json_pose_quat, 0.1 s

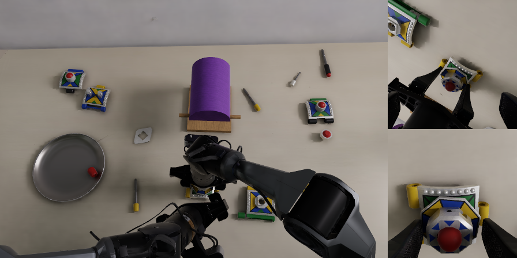R 244 -3 42, 1 -1 -100, -11 -99 1, 59. L 151 9 144, 42 -25 -87, -29 88 -38, 98. Camera 10 -1 872, 43 3 -90, 1 -100 -3
{"right": {"position": [0.244, -0.003, 0.042], "rotation": [0.004, 0.999, -0.054, 0.004], "gripper": 0.059}, "left": {"position": [0.151, 0.009, 0.144], "rotation": [0.190, -0.183, 0.950, -0.166], "gripper": 0.098}}

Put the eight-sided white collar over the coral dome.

{"right": {"position": [0.244, -0.002, 0.066], "rotation": [-0.001, 0.999, -0.054, 0.008], "gripper": 0.060}, "left": {"gripper": 0.100}}
